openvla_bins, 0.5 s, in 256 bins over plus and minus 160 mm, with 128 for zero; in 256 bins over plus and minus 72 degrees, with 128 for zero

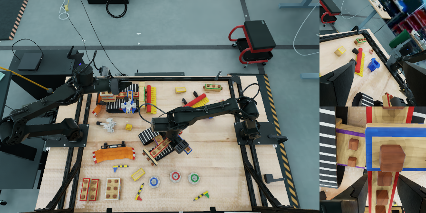R 34 171 919, -20 56 80, 67 68 -31, 31. L -145 -105 848, 91 -16 39, 42 23 -88, 57. Camera 1016, 0 -43 -90

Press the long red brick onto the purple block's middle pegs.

116 113 139 128 133 139 0 128 128 128 128 128 128 180
